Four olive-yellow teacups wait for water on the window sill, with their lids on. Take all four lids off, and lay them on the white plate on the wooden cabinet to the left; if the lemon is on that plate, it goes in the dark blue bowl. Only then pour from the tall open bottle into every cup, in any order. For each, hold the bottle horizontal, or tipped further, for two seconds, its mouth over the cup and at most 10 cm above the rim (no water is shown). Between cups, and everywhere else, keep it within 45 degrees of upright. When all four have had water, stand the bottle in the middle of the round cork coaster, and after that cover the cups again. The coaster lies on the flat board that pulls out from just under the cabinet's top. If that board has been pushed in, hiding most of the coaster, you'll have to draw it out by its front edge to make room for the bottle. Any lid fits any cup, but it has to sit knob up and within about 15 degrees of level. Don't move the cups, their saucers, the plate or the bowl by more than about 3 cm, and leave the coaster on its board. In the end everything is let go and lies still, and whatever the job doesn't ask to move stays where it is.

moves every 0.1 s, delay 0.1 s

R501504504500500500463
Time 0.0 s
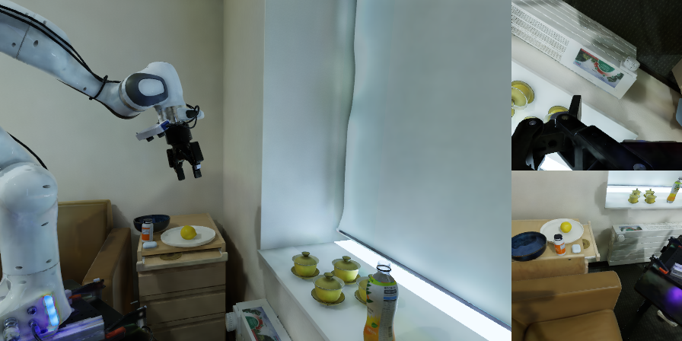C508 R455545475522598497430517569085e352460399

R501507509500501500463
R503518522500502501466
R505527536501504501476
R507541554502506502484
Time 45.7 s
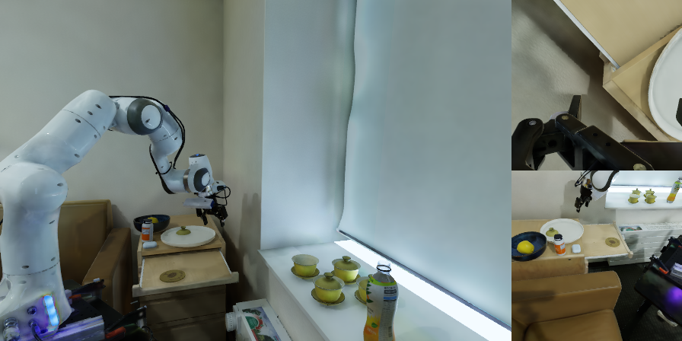C508 R458616583515596524411503545085e410493478

R555479421502515501500
R556480423502515501500
R557481426502515501500
R559481429503515501500
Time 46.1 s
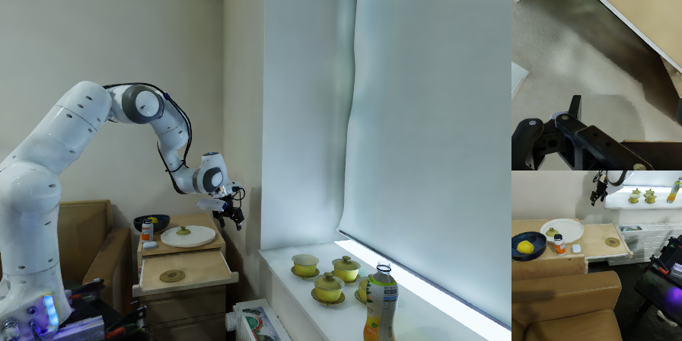C508 R480613561520596521420503560085e415486468

R560482431503515501500
R562483434503514500500
R563483436502513500500
R565484439502513500500
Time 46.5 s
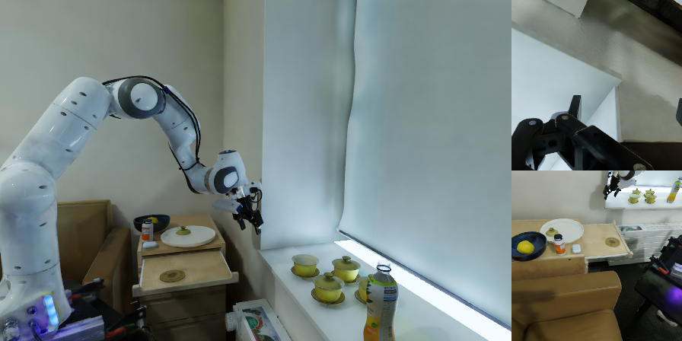C508 R502610540524595518433503574085e420484460

R567484442503513500500
R570484445503513500500
R572487446502512501500
R575490449502511501500
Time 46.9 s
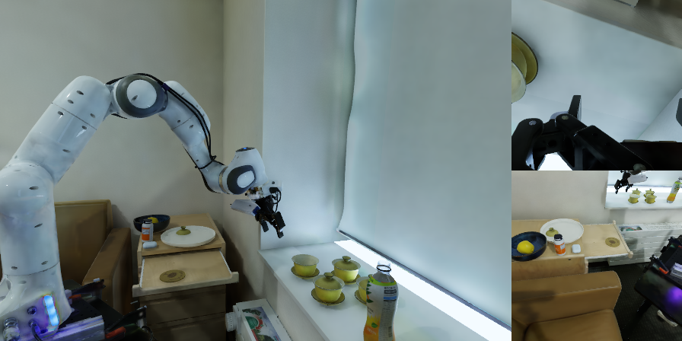C508 R524605521529594516446503584085e425484454

R577493451502511502500
R579495452502510502500
R580496453502510501500
R581498455502509501500
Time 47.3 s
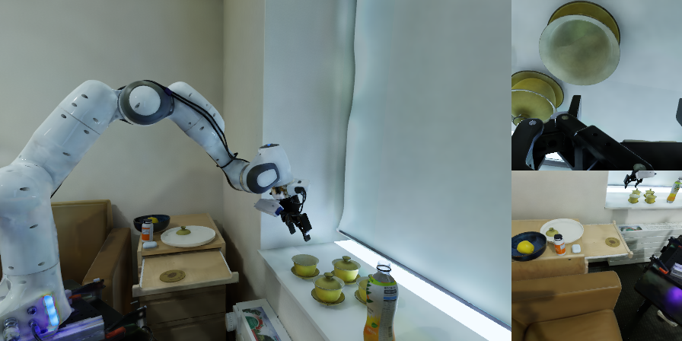C508 R546602503532594512459502591085e432490449

R580500457502508501500
R572506465503506501500
R564512471503504501500
R546522484503501501500
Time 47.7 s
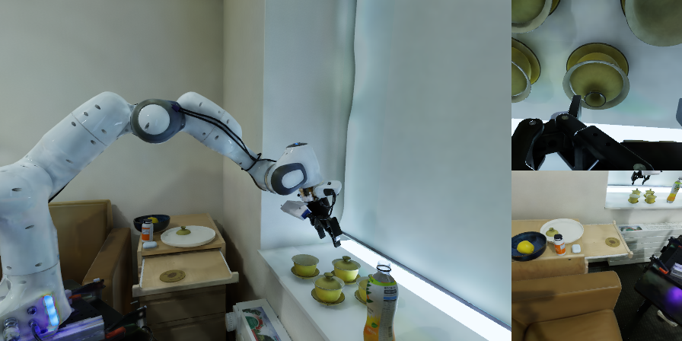C508 R568602487533594508470503595085e441502445

R532529494503500501500
R518528502503498501500
R510522506503497501500
R506511506503497501500
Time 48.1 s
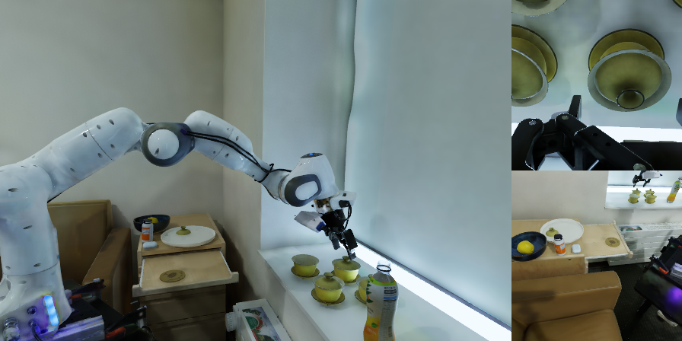C508 R576610483533594507472503596085e446514444

R505501505503497501500
R503496504503497501500
R502495504503497501500
R500496503503497502500
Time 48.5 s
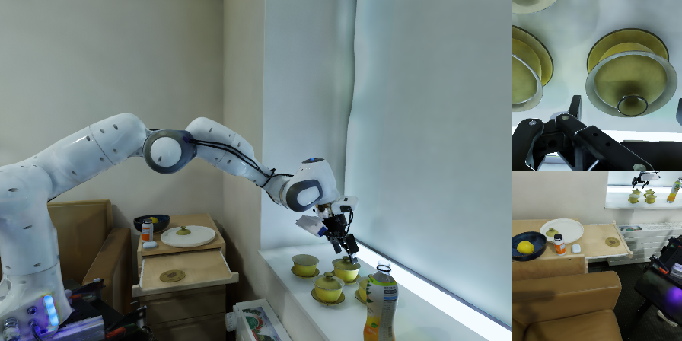C508 R578612483534594507472503596085e447518444

R499497503502497502500
R499498502502498502500
hold
hold
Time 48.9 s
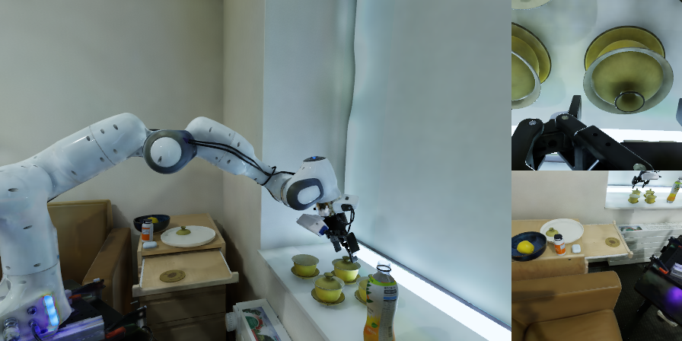C508 R578611484533594509471501596085e447518444

hold
hold
hold
hold
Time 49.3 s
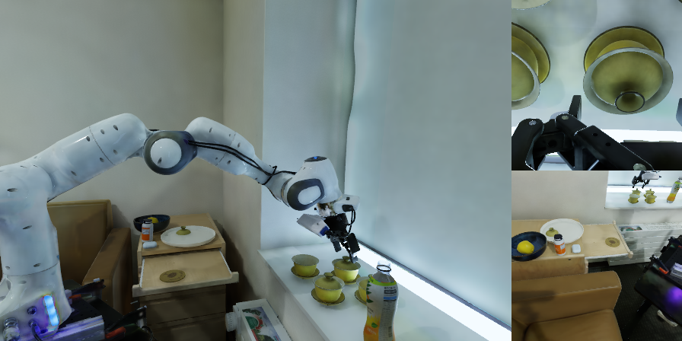C508 R578612484532594510470500595085e447519444

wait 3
R501501500
R501503500
R501503500
R501503500
R501502500
hold
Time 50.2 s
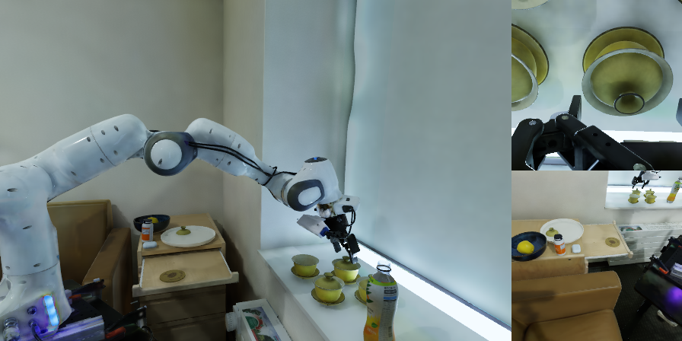C508 R578612484532594510470500595085e447519444

hold
hold
hold
R500500500500500500460
R500501500500500500460
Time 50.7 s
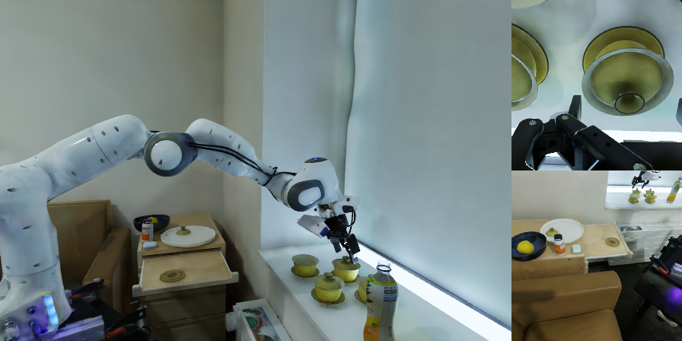C508 R578612484532594510470500595084e447520444

R500501500500500500460
R500501500500500500460
R500500500500500499460
R500500500500500499460
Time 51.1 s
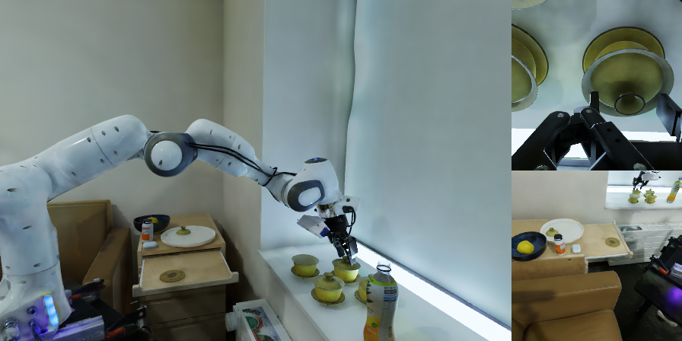C508 R578613484532594510470500595050e448520444

R500499500500500499460
R500499500500500499463
R500499500500500499472
R500499500500500499472
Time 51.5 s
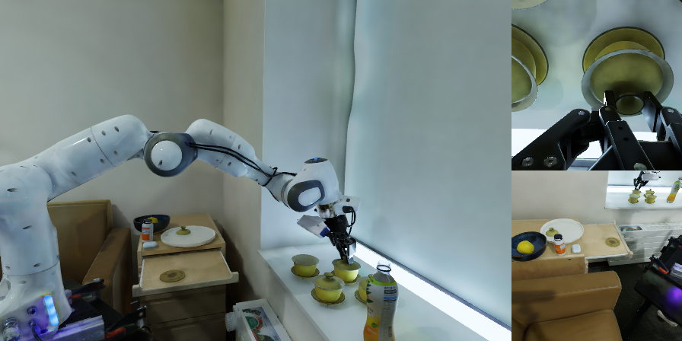C508 R578613484532594510470500595029e448520444

R500493500500500499472
R500487500
R494475503500499500490
R489463505
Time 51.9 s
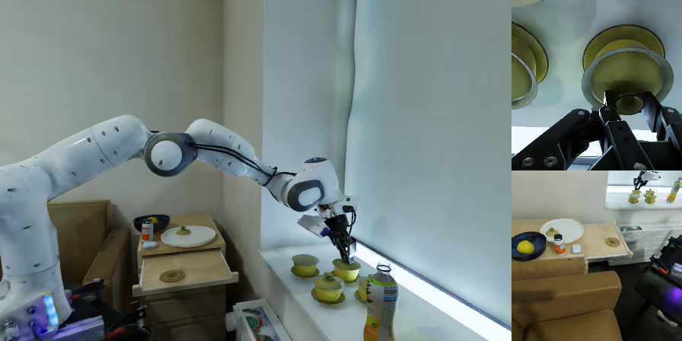C508 R578612484533594511470500595029e447519444

R470460515499496501490
R451463523499494502490
R427473534498492502490
R411480540498490502490
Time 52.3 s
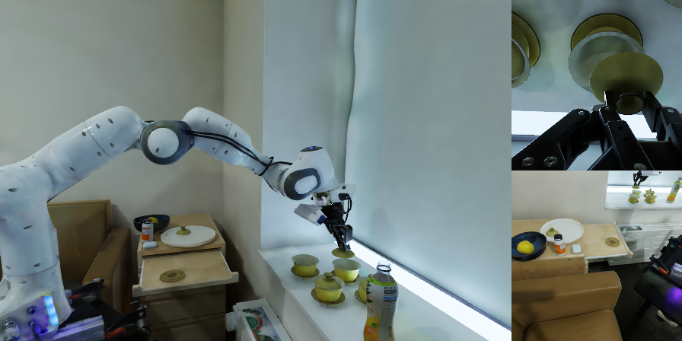C508 R575602490533593513468499595029e444510445

R399488541497488502490
R394492540497488502490
R394495537497487501490
R396497535498488501490
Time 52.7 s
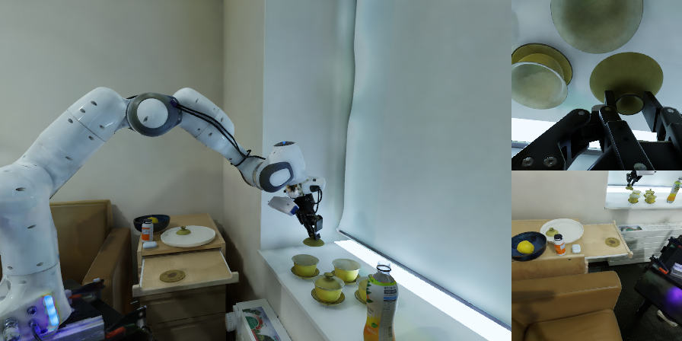C508 R552600507531594517456499590029e435494449

R399499536498488500490
R402500537498487500490
R405501540498487500490
R409502543499487500490
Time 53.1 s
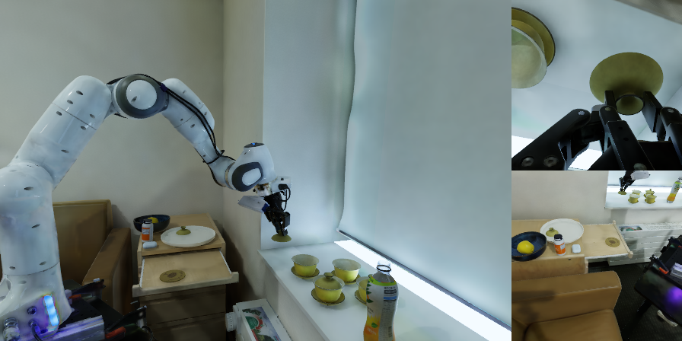C508 R524602522527594520443499582028e425483452

R414503547499487499490
R418503550499487499490
R422504553499486499490
R426504556499486499490
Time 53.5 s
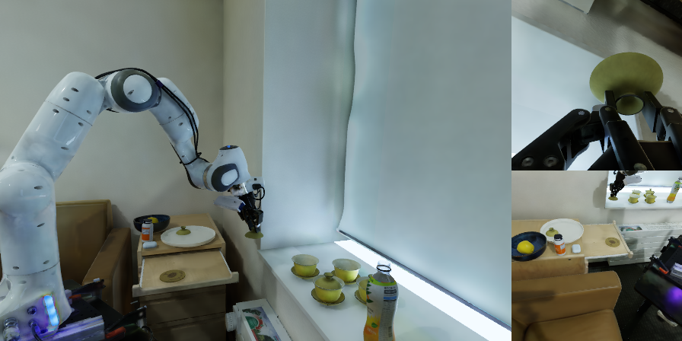C508 R499605540524594524430499572028e417479457

R430504559500487499490
R434505562500487499490
R438508566500487499490
R442512570500487499490
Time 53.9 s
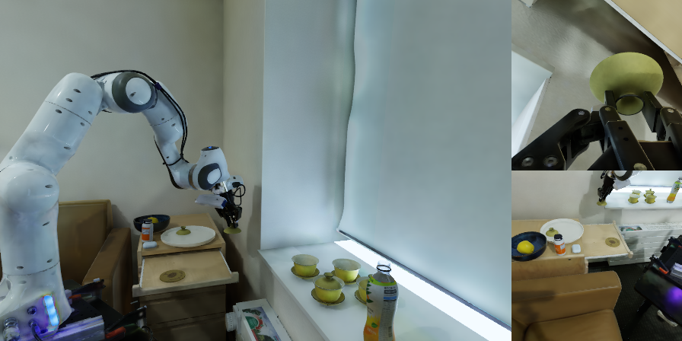C508 R476606559519594527420499559028e411480464

R446514575500488499490
R449516578500488499490
R451517580499489499490
R452517582498489499490
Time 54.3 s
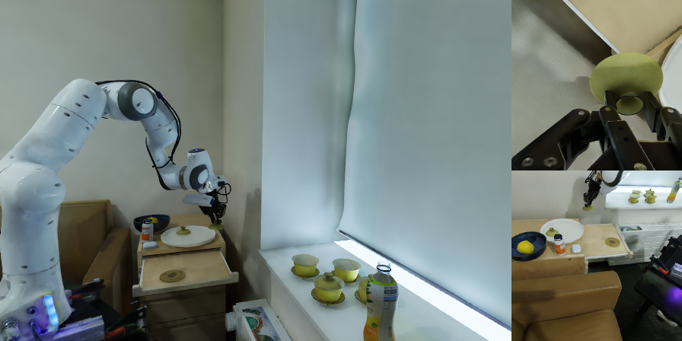C508 R457609580515594532411499546028e407485473

R454519582498490499490
R456521583498491499490
R463526575499493499490
R469531567499495499490
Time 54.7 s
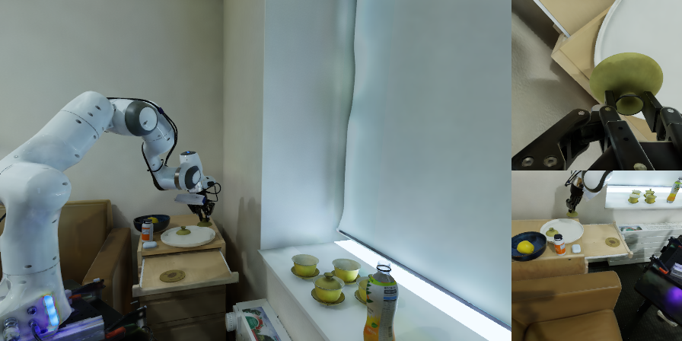C508 R440613602511594533406499535028e404496484

R482537549499497499490
R492541535
R501536522
R506529513
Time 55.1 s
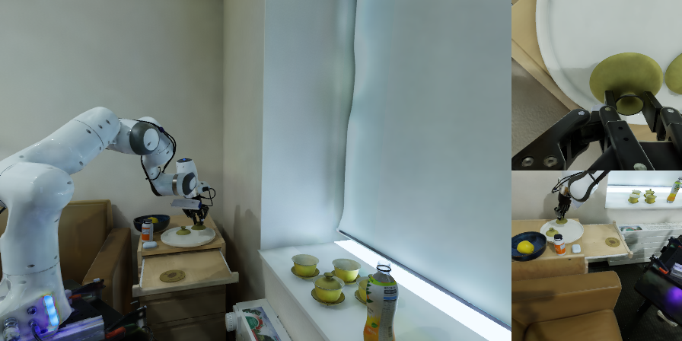C508 R431622615508594533405498530028e401510492

R507520509
R506513507
R505507506
R503503504
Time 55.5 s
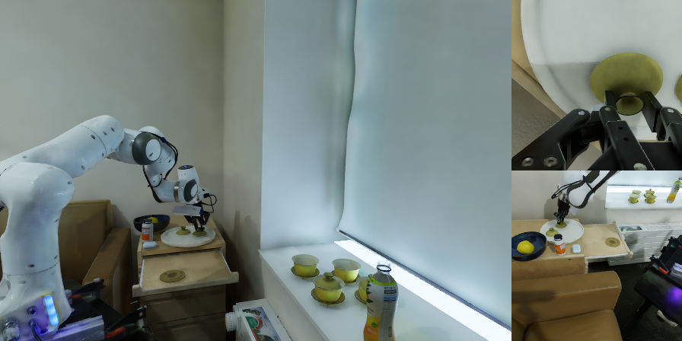C508 R432629617508594533405498530028e402517494

R503501503
R502500502
R502500502
R502501502
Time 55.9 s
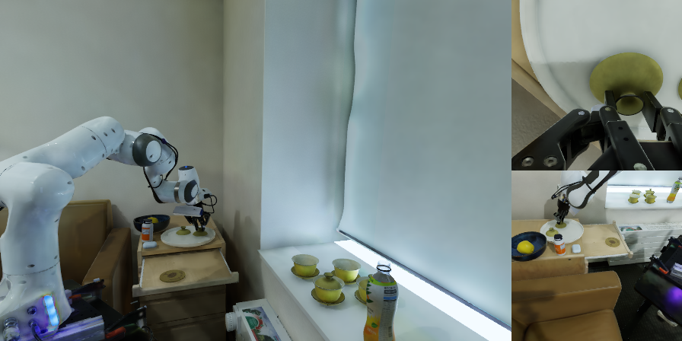C508 R433630618509594534405498530028e402518494

R501501501
R501501501
hold
R502501500
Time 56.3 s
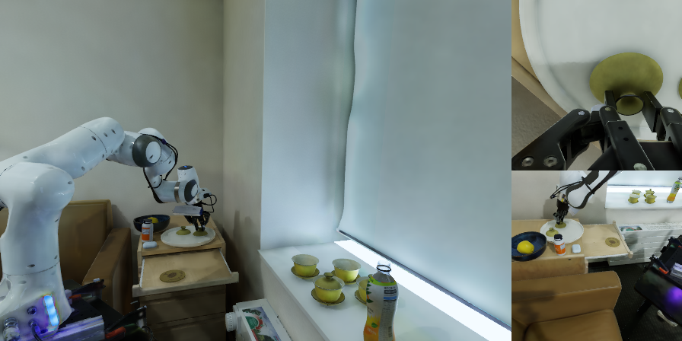C508 R433630618510594533405499530028e401519495

hold
hold
hold
hold
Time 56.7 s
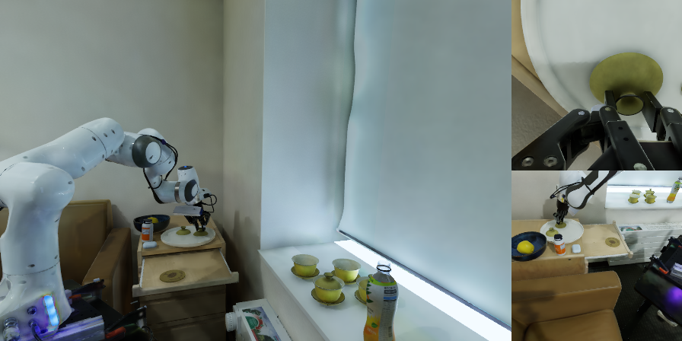C508 R433630618510594532405500531028e401519495

R499499499500499500540
R499499499500499500540
R499499499500499500540
R499499499500499500540
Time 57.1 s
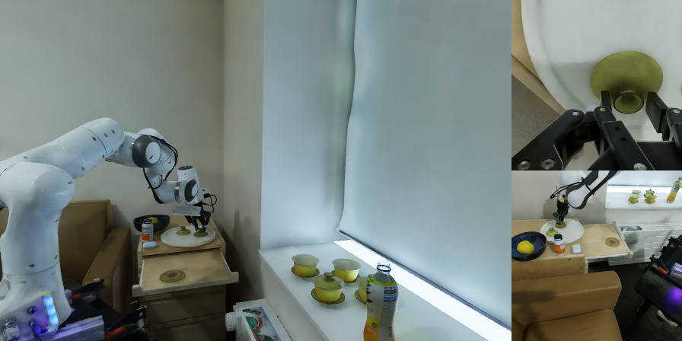C508 R433630618510594532405500531041e401519495

R499493499500499500540
R499486499500499500531
R505476492500501500523
R509467484500502500515
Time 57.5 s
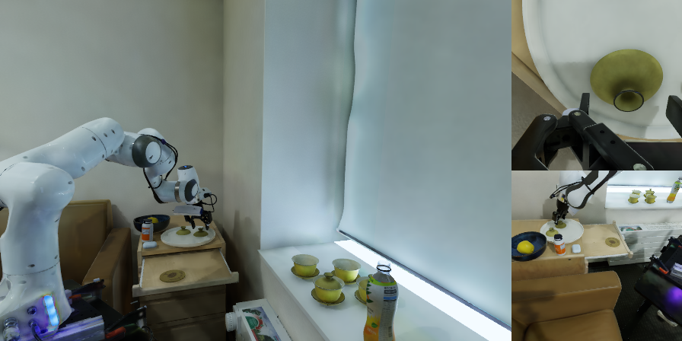C508 R433629619511594533405500531075e401518494

R523466463499504501506
R534469442498507502500
R546474422498510502500
R552478411498512502500
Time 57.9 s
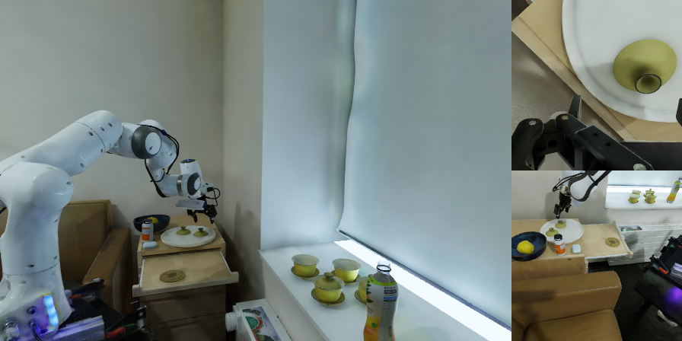C508 R441621613513594532406501534085e403510491

R551482404499513503500
R548483402500514503500
R545483403500515504500
R544483404500516504500
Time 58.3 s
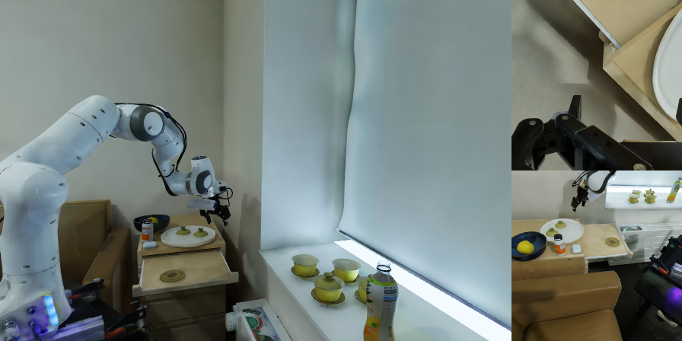C508 R461617590517595528411502546085e410497481

R543483407501516503500
R544483409501517503500
R544483410501517503500
R544484411501517502500
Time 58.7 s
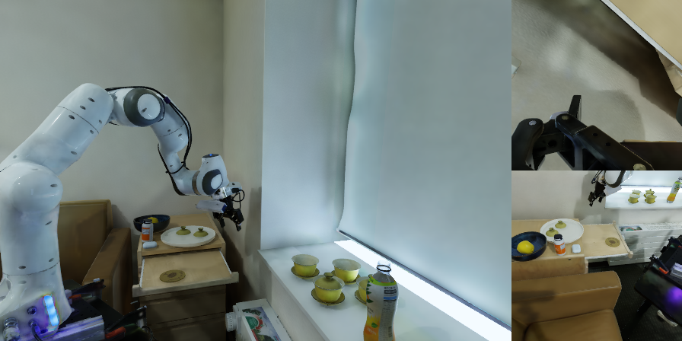C508 R479614564519595524421501561085e414487470

R545483413502517502500
R545484414502517502500
R546485415502517502500
R546485416501516501500
